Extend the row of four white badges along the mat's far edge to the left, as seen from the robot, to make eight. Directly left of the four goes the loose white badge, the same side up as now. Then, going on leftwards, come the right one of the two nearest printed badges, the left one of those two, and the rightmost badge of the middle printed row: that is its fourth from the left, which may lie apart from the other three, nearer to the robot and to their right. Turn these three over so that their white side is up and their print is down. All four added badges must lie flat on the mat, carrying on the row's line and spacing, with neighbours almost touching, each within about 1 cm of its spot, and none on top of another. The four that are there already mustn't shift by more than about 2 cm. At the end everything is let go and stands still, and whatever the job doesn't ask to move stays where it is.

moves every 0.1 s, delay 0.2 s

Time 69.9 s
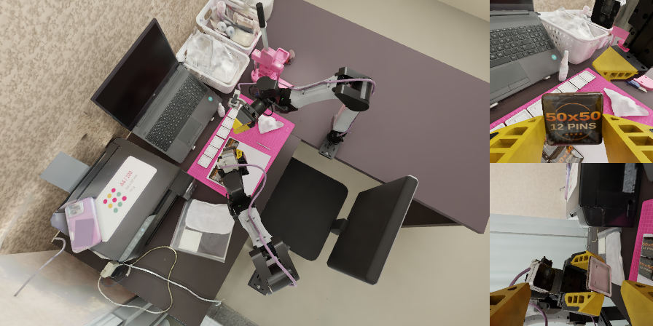C575 R491730339428508431500599513078 L486741324489521597597480515048

R495489487482506499500 L509453501530519519500
R495488487487506501500 L510455499525514516500
R496488486492505503500 L510456496520510513500
R497489490496504504500 L509455495516506511500
R498490493498504504500 L506461495513504509500
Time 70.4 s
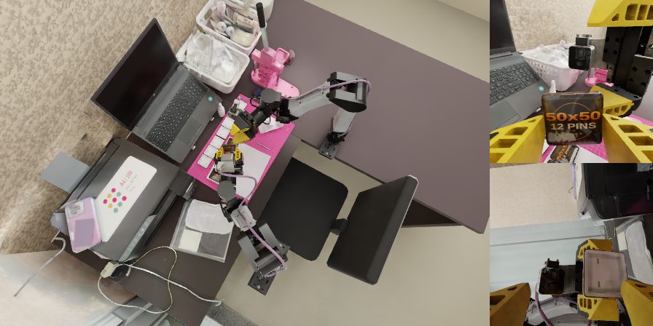C575 R489730331426501433506600494078 L486737327504499600599490496048

R498492495499504504500 L504468495510503507500
R499493493499503504500 L503470495509502506500
R499493494499503504500 L502474496507502505500
R499493494500503504500 L501477496506501504500
R499494494500502504500 L501482498504500503500
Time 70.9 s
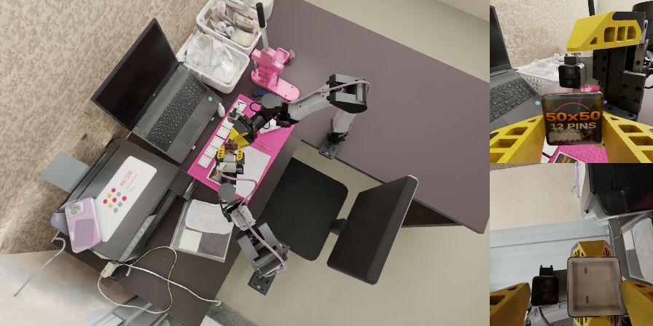C575 R489729327425499434505600493078 L487732326507493599600495492048

R500494493500502504500 L500489500503500502500
R500494496500502504500 L498497501
R499494498500503504500 L499502501
R499494500500503504500 L499504501
R500494501500502504500 L499504501
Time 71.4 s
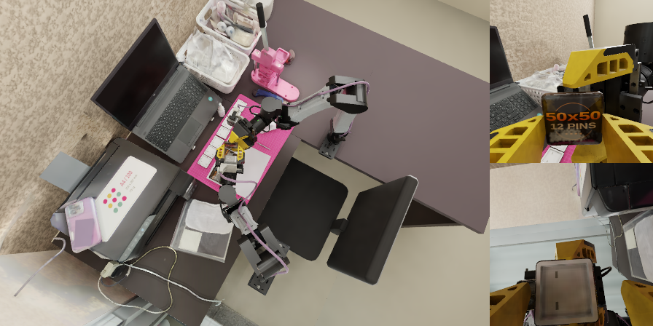C575 R488729325425499434505600493078 L488726325508488599600499491048

R500494501500502504500 L499504501
R500494501500502504500 L499504501
R500495501500502503500 L499504501
R501496500 L499504501
R501498500 L499504501
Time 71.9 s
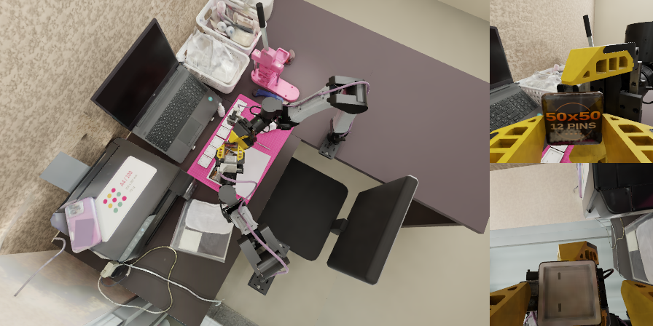C575 R488728325424497435503600493078 L488726325508488599600499491048

R501498500 L499504501
R501498500 L499503501
R501498500 L499503500
R501498500 L499502500
hold
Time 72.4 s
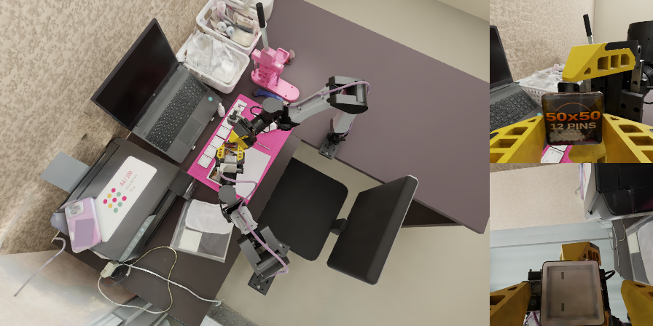C575 R488728325423497436502600492078 L488727326508488599600499491048

hold
hold
hold
hold
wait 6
R501501500
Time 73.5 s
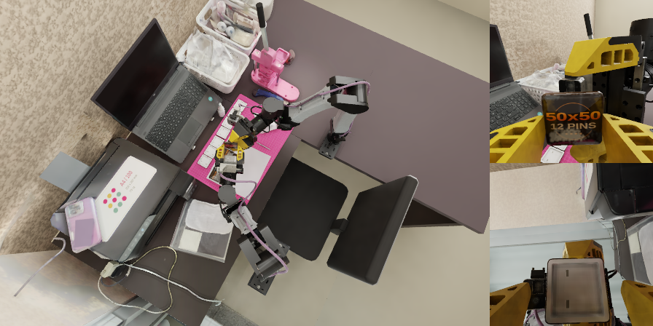C575 R488727325423496436502600493078 L487727326508488599600499492048

R502500501
R502500501500500500462
R501500500500500500462
R500501500500499500481
R500500500500500500493
R500500500500500500493
R499500500500500500493
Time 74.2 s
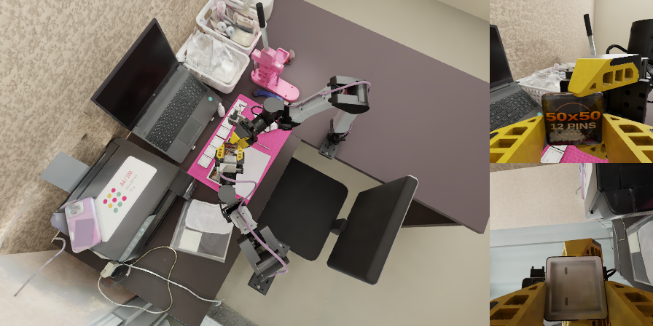C575 R489727325423497436502600492048 L487727326508488599600499491048

L501501500499500500519
L500501500499500500519
L501501500499500500512
hold
R500500504 L500497494
R500500509 L500496488
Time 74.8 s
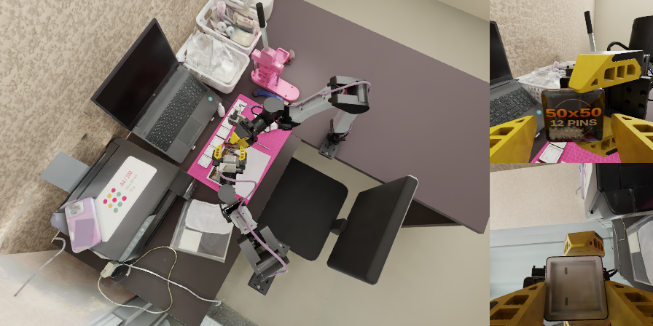C575 R489727325423497436502600492048 L487728326508490599600498491066

R500501510507496503490 L500496484497498500528
R499503512513493507490 L502496481493497499528
R496505509518490510490 L504496481490496499514
R492505505521487512490 L502501482487495498500
R488513500523486511490 L500510482484494496500
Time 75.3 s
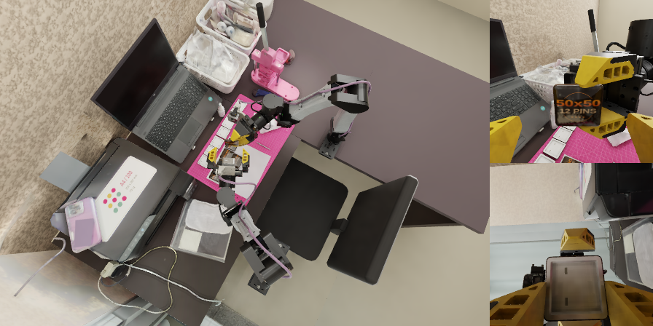C575 R489727329426498433497600501048 L487725321506493600600498494094

R487520498523486510490 L498517482482492495500
R485526496523486509490 L498518480481492495500
R484528496523487509490 L498517480482492495500
R481530496523487509490 L498514479482492496500
R480531495523487509490 L497512479483492496500
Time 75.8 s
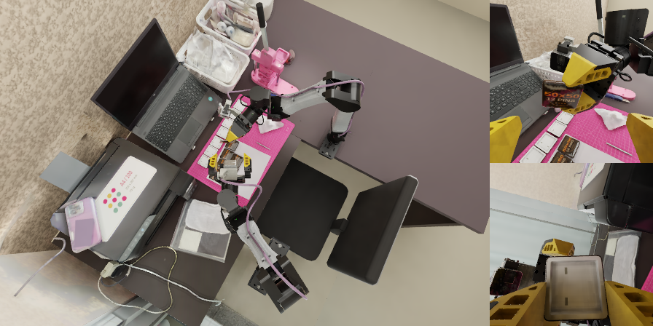C575 R483729329437507423479594526048 L487725315499510600600494502094

R478533493523487509490 L497507478484492497500
R479536490523487508490 L497505477485492498500
R479539489523487508490 L498504476485493498500
R479540486523486507490 L498505475484493498500
R479542485523486507490 L498505474484493497500
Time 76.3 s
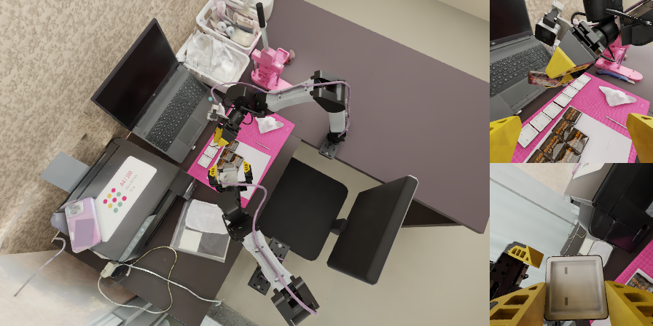C575 R473736328445520419460579547048 L486727307490529595599492513094

R479544486524487507490 L499505473484493497500
R480546487524488507490 L500506471484493498500
R480547487524488507490 L501506470485493498500
R480548488524488506490 L501506469485493498500
R481548489524488506490 L501505469485493498500
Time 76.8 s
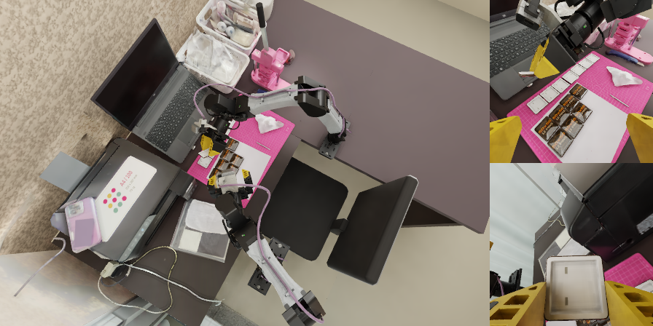C575 R462746322454536419441556558048 L486728298484546587597492522094

R483549489524488506490 L501504468485493498500
R486549490524488506490 L501504467485493498500
R488550491524488505490 L501504466485493498500
R490550492524488505490 L502504465485493498500
R493549494523489505490 L502504465485493498500
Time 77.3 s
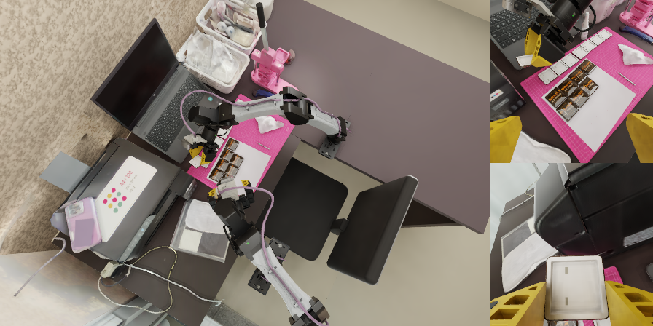C575 R452757317458551425426528561048 L485729287479561576595494532094

R496547496522490504490 L503504466486494498500
R499541498518492501490 L503504472489495498500
R501536499514493500490 L503503477491497499500
R503534500510495499490 L503502482493498500500
R505532500508496497490 L502499485494498500500
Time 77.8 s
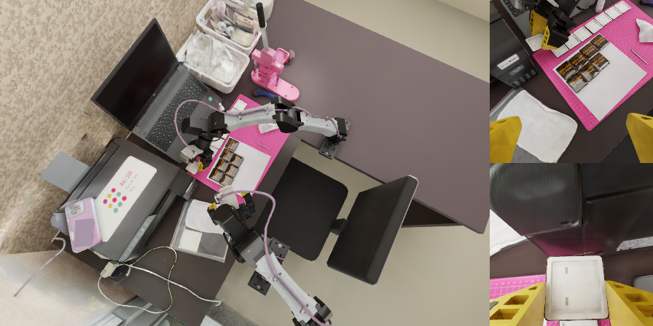C575 R447767315460564434417505556048 L486731276476573564592496539094

R504531499507497497490 L502497487496498501500
R504531497506497496490 L501496488497498501500
R504530497505497497490 L501497489497498501500
R503528497505497497490 L501497489497498501500
R503526497504497497490 L501496491
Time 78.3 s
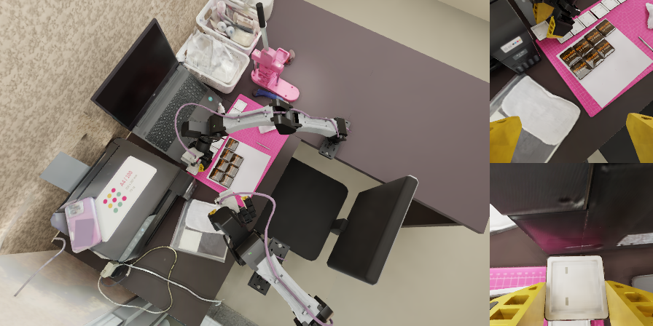C575 R447772315460568438415498553048 L486732272475577558591498542094

R504524498503498496490 L501496493
R505521498502499495490 L501495496
R505519498501499495490 L501495497
R505518497500499495490 L500494498
R506518497500499495490 L500494498
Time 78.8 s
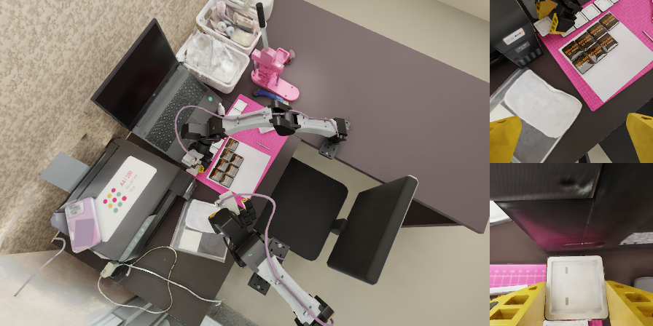C575 R447774315460569440414495551048 L486732270475579556590498543094

R506517497500499495490 L500495499
R505511498500499496490 L500497499
R503505499
hold
R499496500
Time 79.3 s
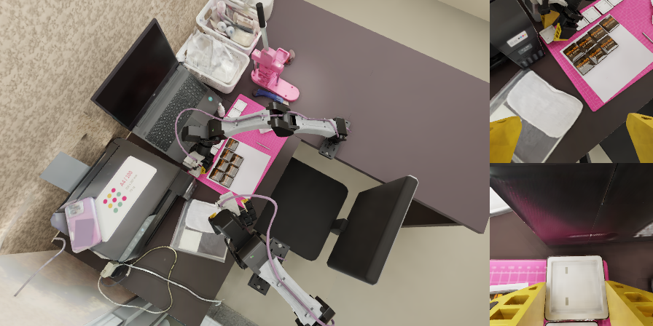C575 R448779315464571440414499551048 L486731270474578557590499543094

R499496500
R499496500
R499497500
R499497500
R499497500
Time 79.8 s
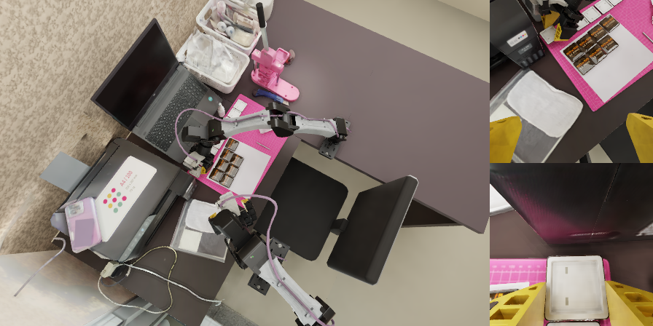C575 R448779315464571440414499551048 L486731270474578557590499543094

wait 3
R502504501501500501490
R503507501
R503509501
R502504501
R498499501501501503490
R498498501501501503490
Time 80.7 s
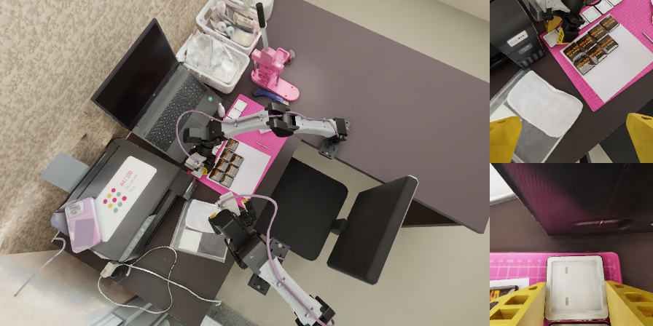C575 R450784315466572440414501550048 L486731270474578557590499543094

R498497501
R500499502501501501490
hold
hold
hold
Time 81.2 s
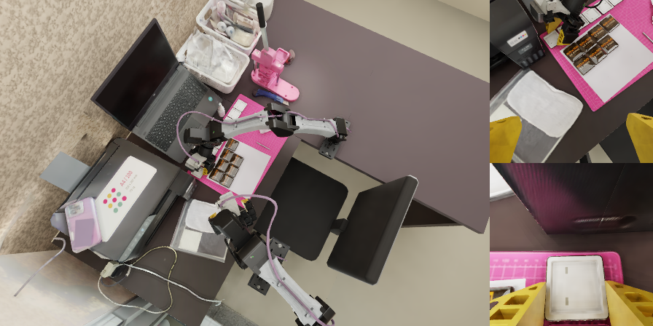C575 R450784315465572440414500550048 L486731270474578557590499543094

hold
hold
hold
hold
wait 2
R500499501502501500514
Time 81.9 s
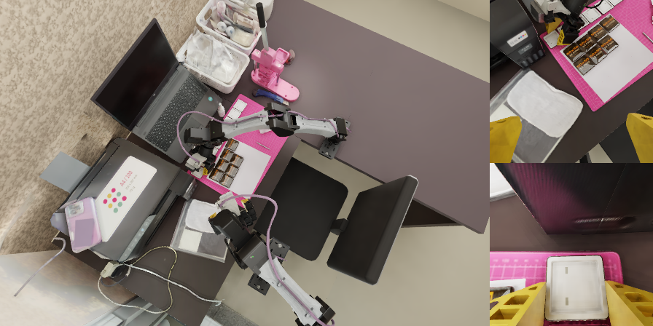C575 R450784315464571439414499550048 L486731270474578557590499543094

R500499501501500500511
R501500501501500500508
R502499499
R500491499500500501500
R498482499499500503500
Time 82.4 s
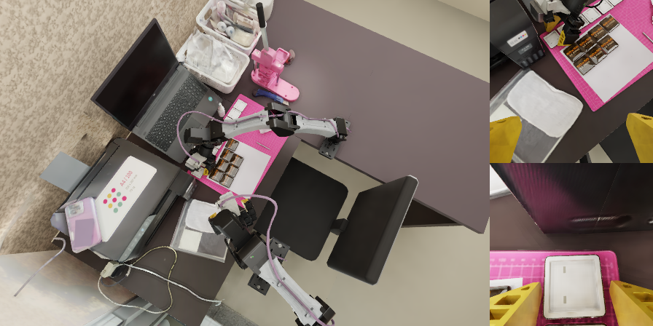C575 R449784315463572441414498551059 L486731270474578557590499543094

R496466498499499506500
R493450497498499510500
R490431497498499514500
R490419497498499517500
R504423501497506511500
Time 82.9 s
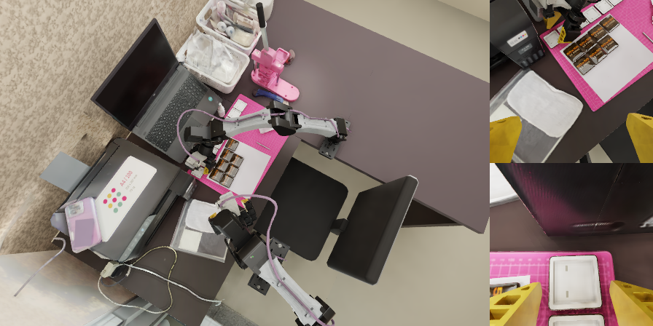C575 R449776316461571442414495551059 L486731270474578557590499543094

R518432506496513504500
R529450510495515500500
R527461512495515501500
R525470513496514502500
R511480509497510503500
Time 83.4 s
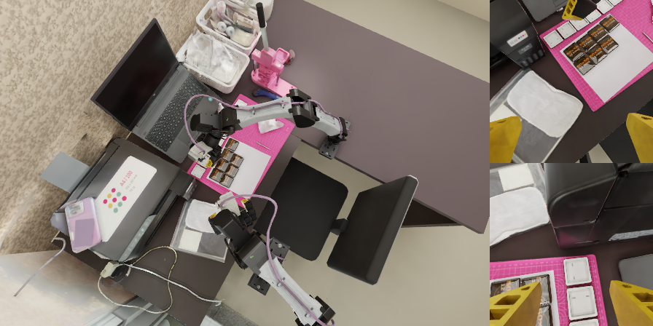C575 R460753319452569446421493561059 L486731270474578557590499543094

R511481510497508504500
R515481512496508504500
R527482515496509503500
R514479513497507505500
R512476513497507506500
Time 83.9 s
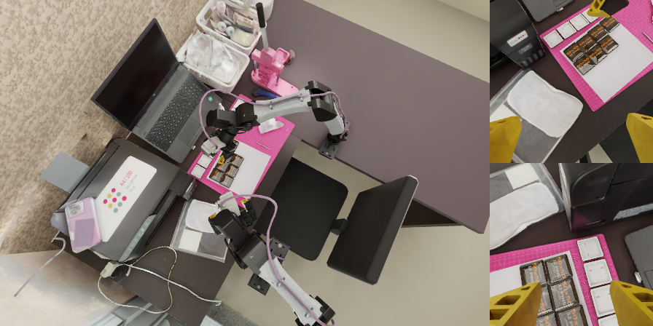C575 R474751323451572450428498569059 L486731270474578557590499543094

R514480514497507506500
R527487517497508503500
R516486513497506504500
R514483513497505505500
R517485514497505505500
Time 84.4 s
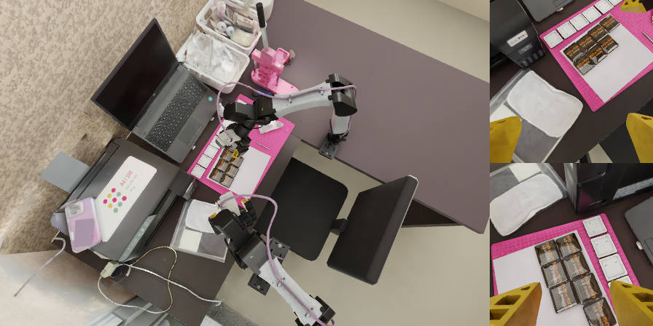C575 R486747328447571454434500575059 L486731270474578557590499543094

R525490516497506503500
R517488512498505504500
R512487509498504504500
R510491508498503503500
R511495509498503502500
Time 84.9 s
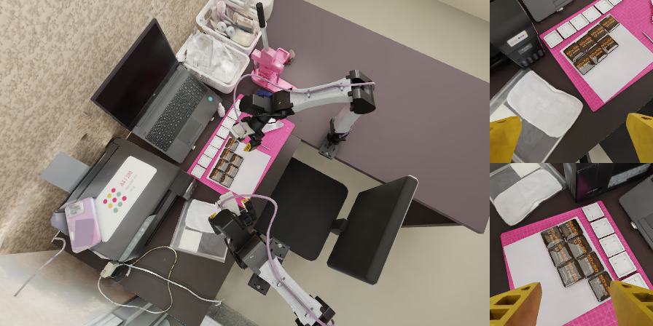C575 R496743333444570456438499579059 L486731270474578557590499543094

R509495509498503502500
R506494506498502502500
R504494505498502502500
R503495504498502502500
R503495504498502501500
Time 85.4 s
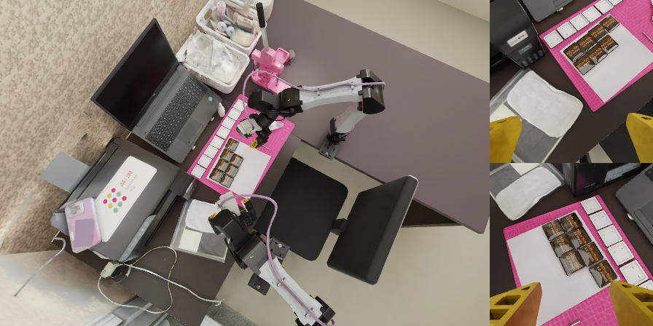C575 R502743336442570458441499580059 L486731270474578557590499543094

R503495504498502501500
R503495505498502502500
R501496504498501502500
R498496502498501502500
R495495500498500502500
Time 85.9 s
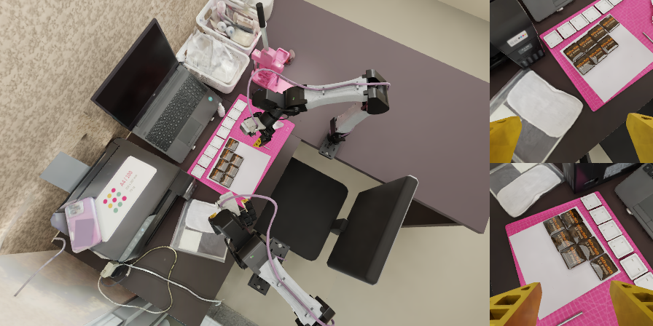C575 R506743337442571459442500582059 L486731270474578557590499543094

R494495500498500502500
R494495500498500502500
R494495500498500502500
R494495500498500503500
R494495499498500503500
R494495498498499503500
R495496498
R497498499
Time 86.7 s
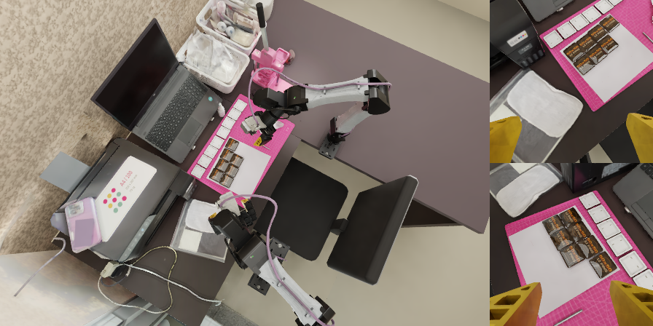C575 R505742338441569459443500582059 L486731270474578557590499543094

R497499500
hold
hold
hold
hold
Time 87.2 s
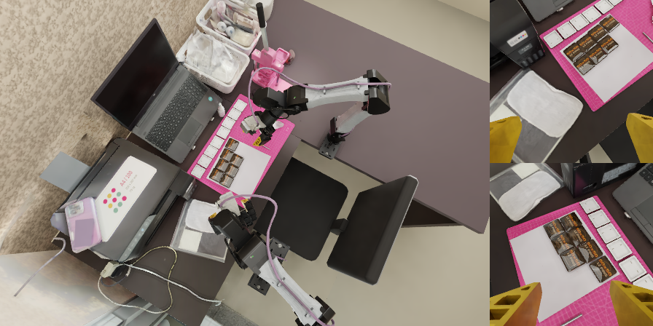C575 R504742337441568457442501582059 L486731270474578557590499543094

hold
hold
hold
hold
hold
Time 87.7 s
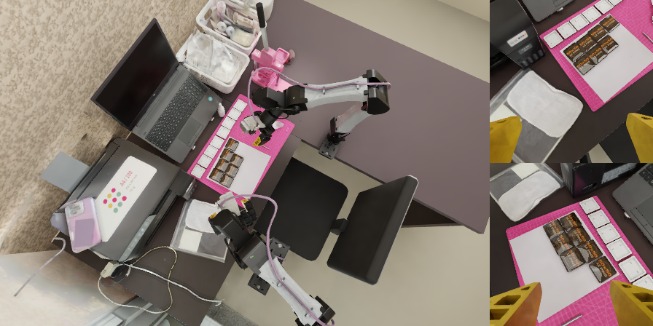C575 R504742337440568457442501582059 L486731270474578557590499543094

hold
hold
hold
hold
hold
